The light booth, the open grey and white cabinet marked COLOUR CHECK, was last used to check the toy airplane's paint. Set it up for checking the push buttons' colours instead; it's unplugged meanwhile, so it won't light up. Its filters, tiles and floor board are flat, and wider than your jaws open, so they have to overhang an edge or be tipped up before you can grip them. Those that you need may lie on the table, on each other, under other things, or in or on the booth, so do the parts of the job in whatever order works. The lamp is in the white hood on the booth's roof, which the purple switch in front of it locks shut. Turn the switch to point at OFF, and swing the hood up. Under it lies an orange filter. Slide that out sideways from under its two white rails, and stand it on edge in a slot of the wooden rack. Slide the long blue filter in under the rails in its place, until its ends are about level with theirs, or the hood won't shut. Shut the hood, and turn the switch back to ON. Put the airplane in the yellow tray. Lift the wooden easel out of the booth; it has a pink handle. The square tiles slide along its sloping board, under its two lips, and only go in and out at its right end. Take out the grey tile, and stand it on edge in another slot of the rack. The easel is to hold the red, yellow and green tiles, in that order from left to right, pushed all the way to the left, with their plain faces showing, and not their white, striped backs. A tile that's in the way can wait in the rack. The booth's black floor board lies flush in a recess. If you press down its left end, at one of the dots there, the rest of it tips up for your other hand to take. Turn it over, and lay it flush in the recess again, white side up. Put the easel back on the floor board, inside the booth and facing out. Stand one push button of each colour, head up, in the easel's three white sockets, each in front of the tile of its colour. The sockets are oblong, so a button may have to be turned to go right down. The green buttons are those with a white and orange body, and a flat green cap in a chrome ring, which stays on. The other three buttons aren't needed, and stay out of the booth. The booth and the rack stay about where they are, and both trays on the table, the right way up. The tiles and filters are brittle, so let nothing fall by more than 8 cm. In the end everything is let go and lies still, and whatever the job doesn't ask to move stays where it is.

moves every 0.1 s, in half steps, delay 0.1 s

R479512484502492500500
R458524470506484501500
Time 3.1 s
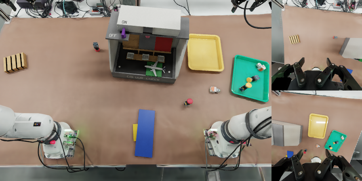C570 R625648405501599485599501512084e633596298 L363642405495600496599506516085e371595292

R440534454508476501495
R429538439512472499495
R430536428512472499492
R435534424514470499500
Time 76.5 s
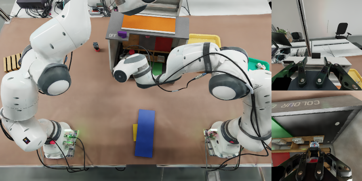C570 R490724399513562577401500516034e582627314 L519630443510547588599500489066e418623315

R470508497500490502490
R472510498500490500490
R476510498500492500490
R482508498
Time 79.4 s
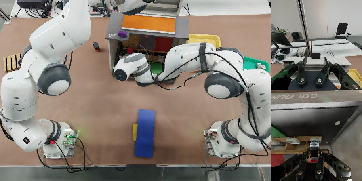C570 R487728403510561579401501512034e580631316 L519630443510547588599500489066e418623315

R491510513
R491508511
R491508511
R493508509
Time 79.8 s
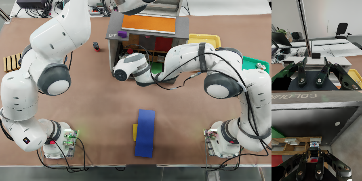C570 R486728404509561579401501511034e580631316 L519630443510547588599500489066e418623315

R495508508
R498504504
hold
hold
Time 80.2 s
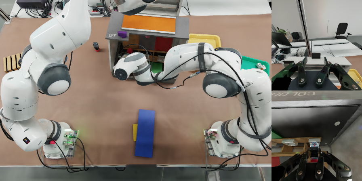C570 R486729405508561578401500511034e580632317 L519630443510547588599500489066e418623315

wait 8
R501498494
R501500490
R501500488
R501500486
R503500488
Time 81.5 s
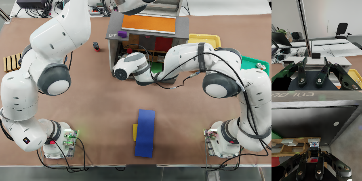C570 R485729404508562578401499510034e580632317 L519630443510547588599500489066e418623315

R505500490
R505502492494502499490
R507504495488502501490
R506506497480502500490
R506508499474502502490
R506512501472500501490
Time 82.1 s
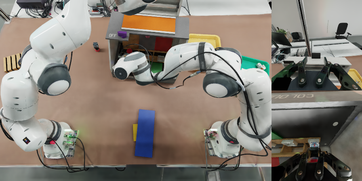C570 R485730405508566575401499511034e581632318 L519630443510547588599500489066e418623315

R504514500472500501490
R502516502474500502490
R500518502476500502490
R498522502482500500490
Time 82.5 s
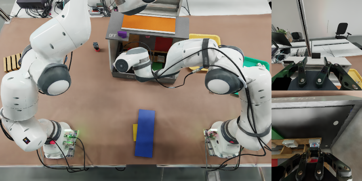C570 R486730405507573568401499511034e583632320 L519630443510547588599500489066e418623315

R496528500486500501490
R494526497488500499490
R492524497490500499490
R492516497490500499490
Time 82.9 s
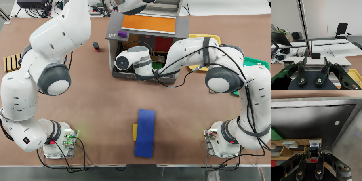C570 R487732406507574567401500511034e583633321 L519630443510547588599500489066e418623315

R492512497492500501490
R494510497492500501490
R494512497492500499490
R496510500492500499490
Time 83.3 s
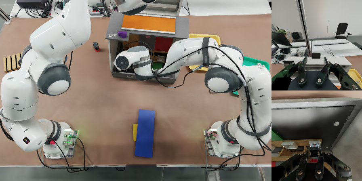C570 R486733405507575565401500511034e583633322 L519630443510547588599500489066e418623315

R496510500
R496510498
R498510498
R500510498
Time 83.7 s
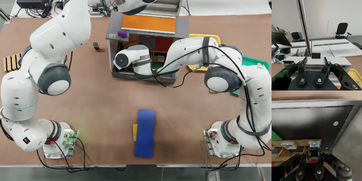C570 R486733406507577564401500511034e583634322 L519630443510547588599500489066e418623315

R500510496
R500510496
R500508496
R500508496
R500508496
R500508496500500500522
R500508496500500500522
R500508496500500500522
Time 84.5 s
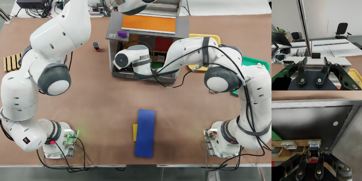C570 R486733406507577564401500511041e583635322 L519630443510547588599500489066e418623315

R500506498500500500515
R500494504
R499482506
R499480506
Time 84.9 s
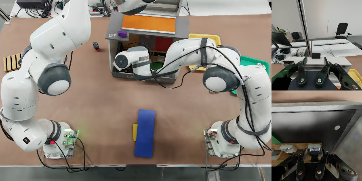C570 R486736405507577563401500511056e582636323 L519630443510547588599500489066e418623315

R502484502
R504490500
R506492499
R506492497
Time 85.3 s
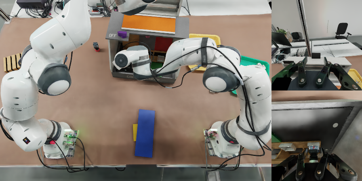C570 R485735406507577563401500511056e582636323 L519630443510547588599500489066e418623315

R506494497
R506496497 L479490486503502510500
R506500497 L456482472504506520500
R506480478 L434472456507508531494
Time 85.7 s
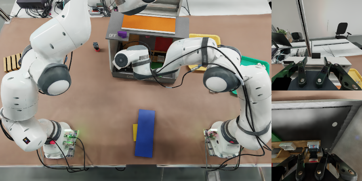C570 R485734406507577563401500511056e583634322 L519629443510547588599503487066e417621314

R503458462 L413468442507508535494
R501438448 L400470433509508539491
R502426436 L390478428509508539500
R518424433499508506500 L384492427509508539493
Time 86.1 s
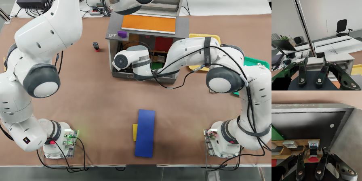C570 R484727401505576564400499509056e584630319 L510623437507544590596520483057e410612308

R532426435499512510500 L380502429509508539500
R549430442498516518495 L380512431509510539494
R563432447498518522495 L379516433509510537500
R567434450498518526492 L379522435509512537494
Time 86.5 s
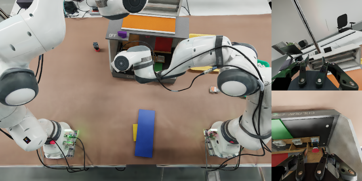C570 R488714392503576565402490515051e591618312 L496622428502540592589541480050e399602298

R569436452498518528500 L379526435509512535500
R569436450496518528494 L379530435509512533494
R567436448496518528500 L381534435509512533500
R567434450496520528494 L381538435509512533494
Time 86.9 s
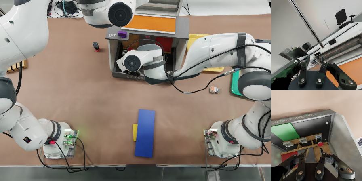C570 R497705386498577564406477524045e601607305 L483624422500535594579557478044e389596288

R567434452496522528500 L383540435509512531500
R566434454496524528492 L385542436509514531493
R566434456496526528495 L385544436509514531500
R568432460494528528491 L387548436509512531494
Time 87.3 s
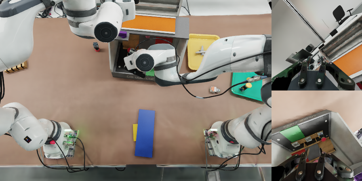C570 R505697380495578563412467534037e609600296 L473628416501531595568569477037e381593280

R568432462494530528500 L389550436509512529500
R569430468494534528490 L393554436509512529495
R569430472494536526494 L395558436509512529500
R568430480492540523488 L399562437511512529495
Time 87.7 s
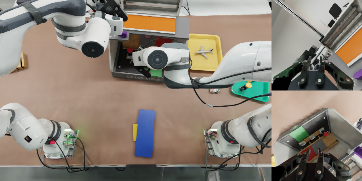C570 R517687375496580560425458551026e619595283 L460635409502524597552583479032e372592271

R569432488490542521494 L401566437511512529500
R572432500488546519487 L407572437514512527500
R571430510488548517493 L413576438514512527500
R566432522489550515487 L421584441514512527500
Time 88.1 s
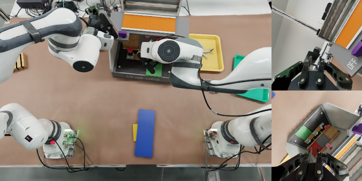C570 R529678375502583556443455569013e624593275 L451645402505517598534592482030e367593265

R562432528489550513494 L427586443516510527500
R551430539489548511490 L440590448518508528500
R544430546491544511500 L452592454519508530500
R539434554491542511493 L468594459521508530500
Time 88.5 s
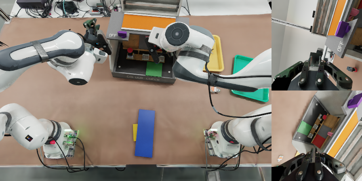C570 R540669380511585551464456582003e627593273 L445658397508509599515598490030e367593263

R537436558491540513500 L477596466522508528500
R537442562491538513500 L486590495518506524500
R532446567493534515500 L494584524512504519500
R530452571492532517500 L494560550507502511500
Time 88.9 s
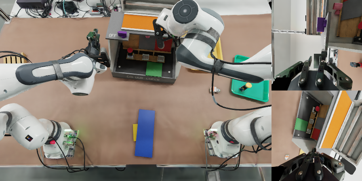C570 R548662387514587547480456587000e627593274 L445668395511501599501600499030e370592266

R529460575492530517500 L494540564
R529468577494526520500 L493522552
R529474579494522524500 L491510533
R531480581496520526500 L489506515
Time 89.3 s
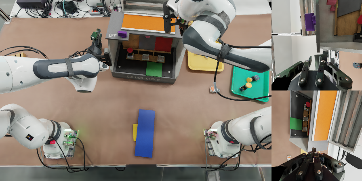C570 R557656396513589544497456590000e628593275 L446672402511500599498600501030e376592273

R527484581496516526500 L486506505
R512488567498510520500 L482506500
R495508552499504514500 L482508500
R481522538497500510500 L482508498
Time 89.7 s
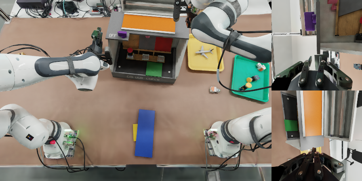C570 R564655404508590543510456589000e628593277 L446672403511499599499600501030e376592275

R475532530497498508500 L486508497
R478532526497498508500 L491506493
R480530522497498506500 L497502494
R480524518 L499498494
